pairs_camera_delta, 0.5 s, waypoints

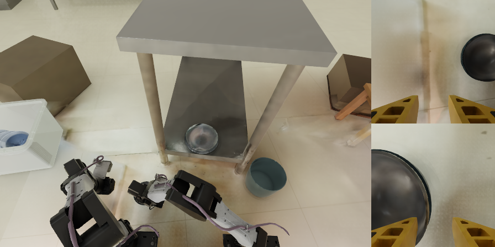R -149 367 930, -5 37 93, 94 33 -8, 31. L -343 268 815, 3 29 96, 100 5 -5, 26. Camera 1036, 0 -62 -79

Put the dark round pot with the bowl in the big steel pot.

R: position x=-11 y=+8 z=+31 rotation rx=+0.6 ry=-0.9 rz=+0.6 grip=-1 | L: rotation rx=+0.1 ry=+0.1 rz=+0.0 grip=+1
